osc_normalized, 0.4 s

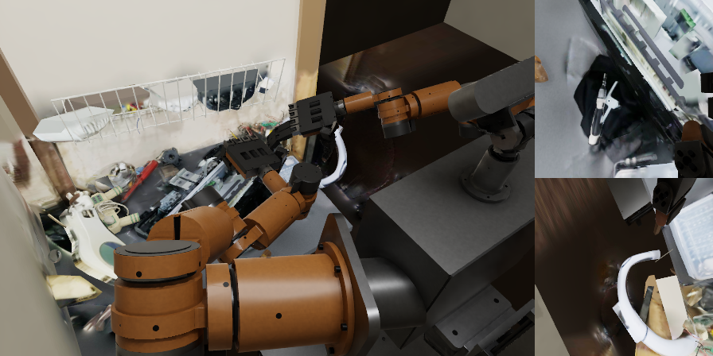R 512 -142 129, -12 -21 -97, -92 -35 19, 150, tips -95 -45 168, -183 -205 112, -160 -230 112, -37 -90 42, -18 -109 35. L 566 61 94, 14 -2 -99, 80 59 10, 27, tips -96 80 142, -89 104 141, -65 121 140, -37 91 42, -19 109 34. Camera -247 500 1059, 57 -36 -74, -53 -85 0

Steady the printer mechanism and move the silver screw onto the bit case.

[0.000, 0.061, -0.030, 0.000, 0.000, 0.000, -1.00, 0.000, 0.000, 0.000, 0.000, 0.000, 0.000, 0.000, 0.000, 0.000, 0.000, 0.000, 0.000, 0.000, 0.000, 0.000, 0.014, 0.019, 0.000, -0.002, 0.001, 0.013, 0.66, 0.000, 0.000, 0.000, 0.000, 0.000, 0.000, 0.000, 0.000, 0.000, 0.000, 0.000, 0.000, 0.000, 0.000, 0.000]
